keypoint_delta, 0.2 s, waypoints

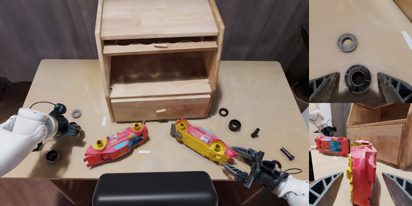R 270 796 337, -84 6 53, 53 0 85, 62. L -322 829 475, 17 85 49, 94 0 -33, 62. Camera 853, 1 81 58, 100 -1 0

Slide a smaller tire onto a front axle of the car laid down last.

R500500500498500496502500504 L500501500505500497496500501
